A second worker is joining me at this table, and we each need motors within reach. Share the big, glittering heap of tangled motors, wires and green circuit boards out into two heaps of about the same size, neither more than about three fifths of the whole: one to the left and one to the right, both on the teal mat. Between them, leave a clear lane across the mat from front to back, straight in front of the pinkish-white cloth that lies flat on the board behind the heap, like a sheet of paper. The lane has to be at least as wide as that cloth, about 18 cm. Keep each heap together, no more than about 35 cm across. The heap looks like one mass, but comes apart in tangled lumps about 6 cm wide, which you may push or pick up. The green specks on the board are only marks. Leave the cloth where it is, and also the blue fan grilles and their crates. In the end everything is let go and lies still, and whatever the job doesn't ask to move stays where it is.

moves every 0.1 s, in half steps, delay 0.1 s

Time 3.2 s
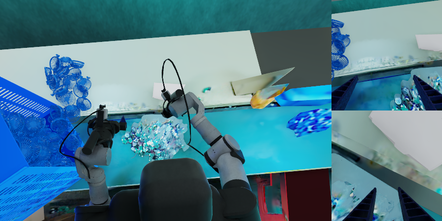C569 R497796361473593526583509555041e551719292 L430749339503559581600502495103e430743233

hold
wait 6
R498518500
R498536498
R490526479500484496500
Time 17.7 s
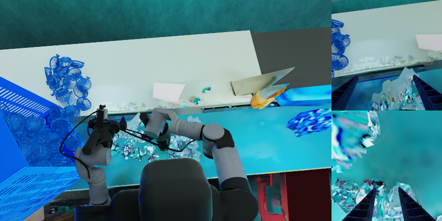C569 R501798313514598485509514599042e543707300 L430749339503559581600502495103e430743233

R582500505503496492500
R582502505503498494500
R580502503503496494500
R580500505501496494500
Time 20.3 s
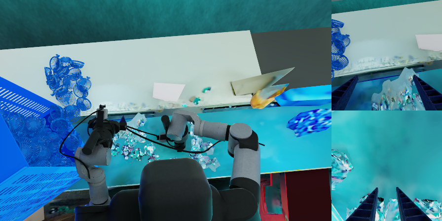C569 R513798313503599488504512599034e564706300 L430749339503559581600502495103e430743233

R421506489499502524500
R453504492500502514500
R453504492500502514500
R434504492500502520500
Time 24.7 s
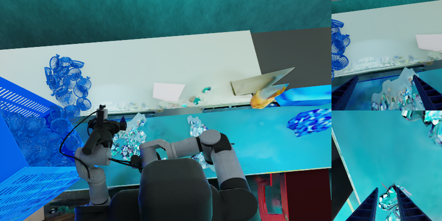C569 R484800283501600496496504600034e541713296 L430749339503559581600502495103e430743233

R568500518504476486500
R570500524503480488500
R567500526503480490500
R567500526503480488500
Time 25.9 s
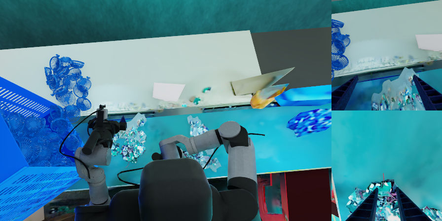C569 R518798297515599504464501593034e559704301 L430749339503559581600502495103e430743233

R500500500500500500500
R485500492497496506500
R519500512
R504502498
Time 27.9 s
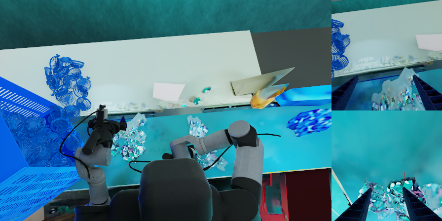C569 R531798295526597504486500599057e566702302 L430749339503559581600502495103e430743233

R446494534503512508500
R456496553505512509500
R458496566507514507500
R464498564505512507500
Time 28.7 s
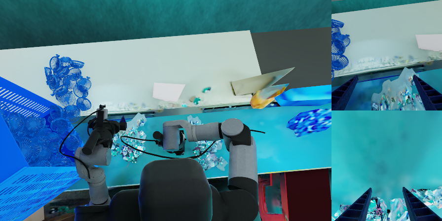C569 R516797316516598506502493600057e558701303 L430749339503559581600502495103e430743233

R493504562502508504500
R493504578506512503500
R494502548504508502500
R496502548502508502500
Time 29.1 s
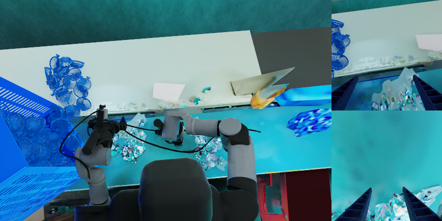C569 R515798327515599507508492599057e555701303 L430749339503559581600502495103e430743233

R499504562502510504500
R499504574504512504500
R500502548504508502500
R500500538502506502500
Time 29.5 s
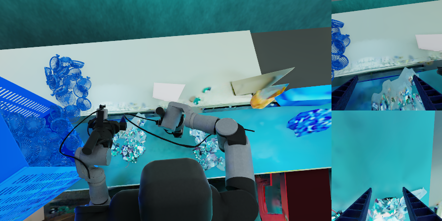C569 R515800338513599507514491599057e552701303 L430749339503559581600502495103e430743233

R500502538502506502500
R499500540502508502500e478510495
R499500530
R500504520500504500500
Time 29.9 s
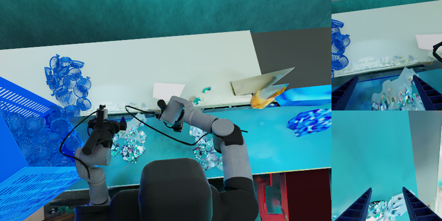C569 R515800346512599507516491598057e548702303 L430749339503559581600502495103e430743233

R500502516502504500500
R498500516
R498498518502502502500
R498500518
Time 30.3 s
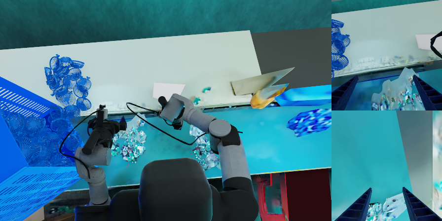C569 R516801349511599508518490598057e545703302 L430749339503559581600502495103e430743233

R498500518500504502500
R497498510
R499498506
hold
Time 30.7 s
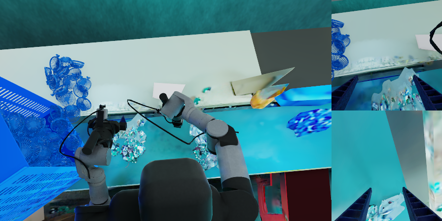C569 R516801350511599508520490598057e543703302 L430749339503559581600502495103e430743233

hold
R496498500
hold
hold
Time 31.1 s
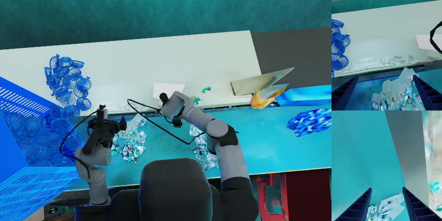C569 R515801351511599508520490598057e543703302 L430749339503559581600502495103e430743233

hold
hold
R519500496495492493466
R535502492489484489466
R547504493487482486478
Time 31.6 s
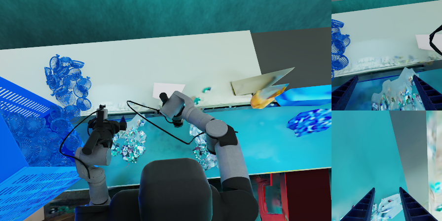C569 R518801350514599505514494599028e543703302 L430749339503559581600502495103e430743233

R549504494487484486495
R553500494493492491500
R557498497
R563500495500502496500
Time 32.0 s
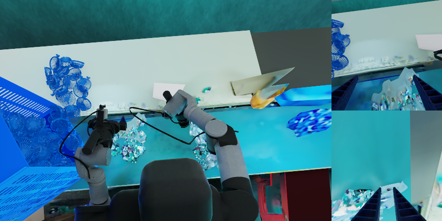C569 R528800349519598501506498600024e545702302 L430749339503559581600502495103e430743233

R559500493498502496500
R559500495498502496500
R561500495498504496500
R561500495
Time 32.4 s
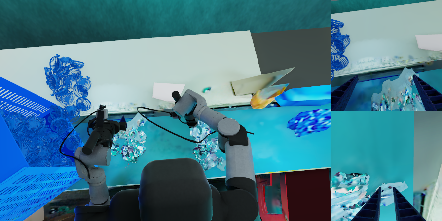C569 R539800348521598500508498600023e556701303 L430749339503559581600502495103e430743233

R563498495498502496500
R526478499502502500500
R488458503504500504500
R465446508505498507500
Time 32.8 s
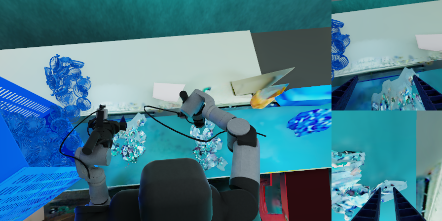C569 R544796348521598500509498600023e563699303 L430749339503559581600502495103e430743233

R467444510505500507500
R481466506e510494501
R496488504e506504497
R502504496
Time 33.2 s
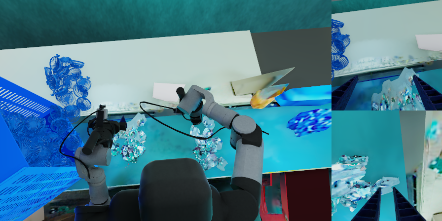C569 R539788349518598503510495599023e565696304 L430749339503559581600502495103e430743233

hold
hold
hold
R472500497500496500540
R442498493498492498540
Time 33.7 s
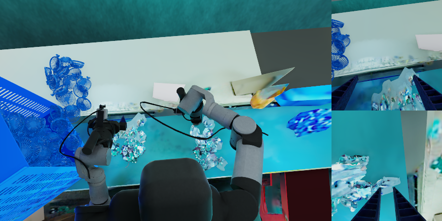C569 R536789348518598502508496600046e561696304 L430749339503559581600502495103e430743233

R426494495498492498540
R458494499500496498540
R472504479500494496536
R469514456499492494521
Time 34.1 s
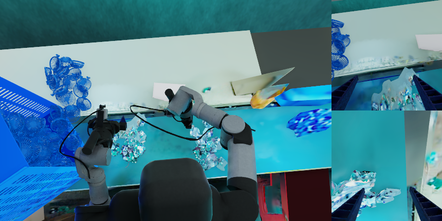C569 R527788347519598503504496600097e555697305 L430749339503559581600502495103e430743233

R456520447496490498506
R474522445498492498500
R491526439498494496500
R496530431496494496500
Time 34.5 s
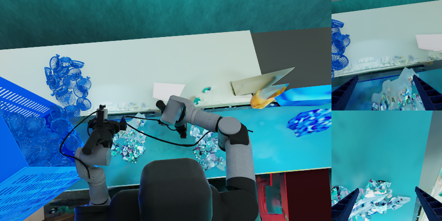C569 R520793335520598502498498600103e554700304 L430749339503559581600502495103e430743233

R499518458
R503520458498496498500
R508526447498494496500
R510526445498494496500
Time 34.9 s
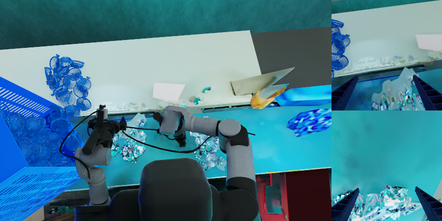C569 R520797325522598501494500600103e556703302 L430749339503559581600502495103e430743233

R526520463498496496500
R541518475
R534514484500500496500
R529502493
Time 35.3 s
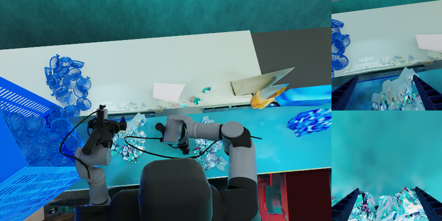C569 R525801318524597501492501600103e560705301 L430749339503559581600502495103e430743233

R532496502
R538496502
R522498501
R520500500500500496500
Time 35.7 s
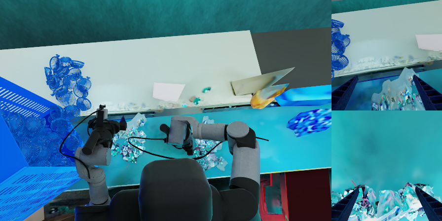C569 R530800319524597502493500600103e564704301 L430749339503559581600502495103e430743233

R520500500
R524498501
R522498501
R524498501
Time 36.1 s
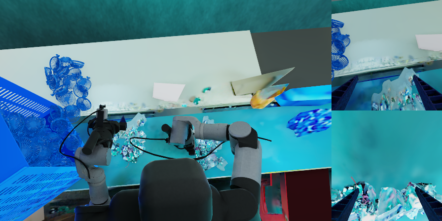C569 R532799319525597502492500600103e566703301 L430749339503559581600502495103e430743233

R526500501
R522500501
R516500500
R512502499
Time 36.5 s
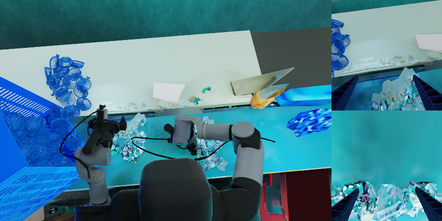C569 R534799319525597502492500600103e568703301 L430749339503559581600502495103e430743233

R512502501
R512502501
R510502501
R510502501
R508500501
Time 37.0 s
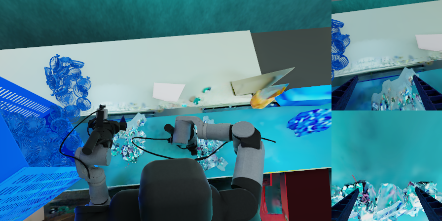C569 R534799319525597502492500600103e567702301 L430749339503559581600502495103e430743233

R508500501
R479470506
R452440513502502500500
R450408528513504514500
R478394534520504520500
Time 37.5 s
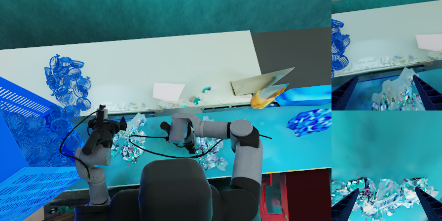C569 R529789321523597504494497600103e569698302 L430749339503559581600502495103e430743233

R505390541522504521500
R507392541522504521500
R523396549524504519500
R528402554526500519500
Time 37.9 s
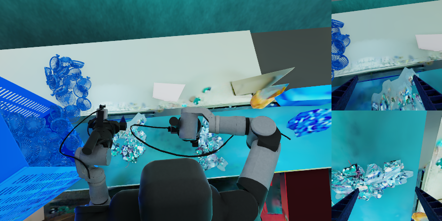C569 R533768330511598519499481598103e582686300 L430749339503559581600502495103e430743233

R536406556526500517500
R536406556526500517500
R518442534515500512500
R501480510505500505500
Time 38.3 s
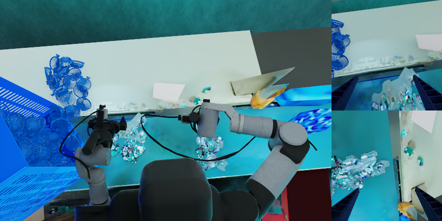C569 R541752340502594534502466594103e594676295 L430749339503559581600502495103e430743233

R492498499
R494498499
R496498500
R496498500
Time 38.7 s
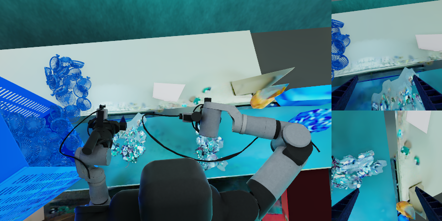C569 R540751340501594534502466594103e595675294 L430749339503559581600502495103e430743233

R496498500
R496498500
hold
hold
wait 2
